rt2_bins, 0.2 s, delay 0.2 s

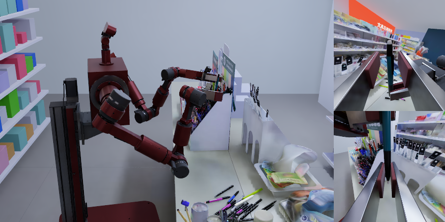R 544 -150 408, 69 65 -30, 69 -73 1, 9. L 567 -122 482, 52 -85 6, -83 -48 29, 29. Base. Camera -34 -1800 958, 19 92 -34, 98 -20 0

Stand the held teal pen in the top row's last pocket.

0 128 128 128 128 128 128 250 128 128 128 128 128 128 251 128 128 128
